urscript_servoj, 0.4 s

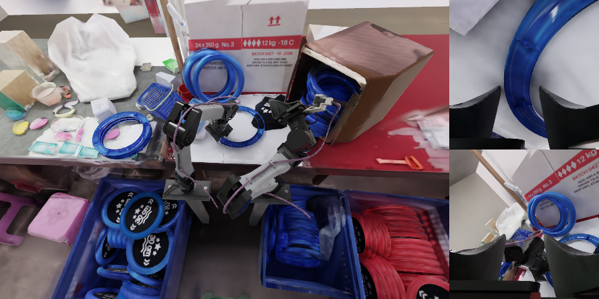R joints -52 32 27 50 -67 85, 212 -182 365, 90 35 27, 44 -61 -66, 60. L joints -31 102 64 -47 -19 -76, 285 44 23, 24 23 -94, 72 -69 1, 60. Camera -299 -40 866, 52 6 -85, 5 -100 -4
servoj([-0.9008, 0.5617, 0.4701, 0.8681, -1.1642, 1.4837]) # right
rq_move(79) # right
servoj([-0.5404, 1.7808, 1.1229, -0.8219, -0.3246, -1.3301]) # left
rq_move(79) # left

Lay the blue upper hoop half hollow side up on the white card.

rq_move(78) # right
servoj([-0.5273, 1.6892, 1.3143, -1.0850, -0.3239, -1.3164]) # left
rq_move(78) # left
